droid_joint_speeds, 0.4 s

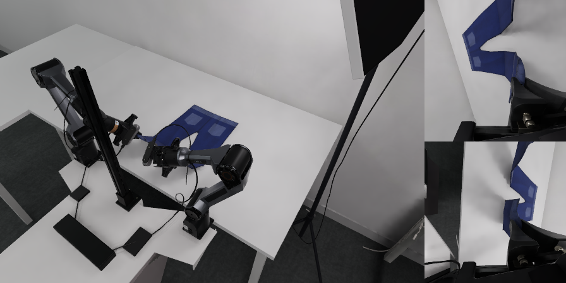R joints 97 57 -28 -47 57 19, 110 -103 133, 54 31 -78, 79 12 60, 12. L joints -96 68 -36 46 64 -14, 124 99 138, 61 -16 -78, -75 18 -63, 12. Camera -423 -622 1002, 58 37 -73, 55 -83 1

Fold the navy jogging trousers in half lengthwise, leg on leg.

[0.61, 0.35, 0.14, 0.03, -0.03, 0.78, 1.00, -0.52, 0.27, 0.16, -0.13, -0.07, -0.62, 1.00]
